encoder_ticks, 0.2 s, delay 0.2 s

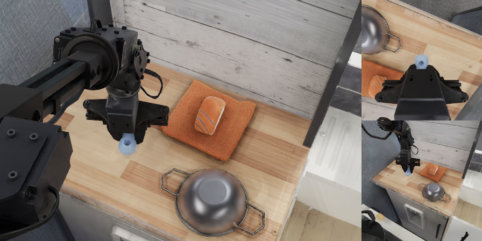R joints 14 8 26 4 56 169, 283 70 64, -2 1 -100, -36 93 2, 19. Camera 12 -134 593, 50 24 -83, 44 -90 0
2206,2137,2339,2095,2689,3974,19

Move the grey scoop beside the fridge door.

2309,2203,2382,2105,2573,3997,8
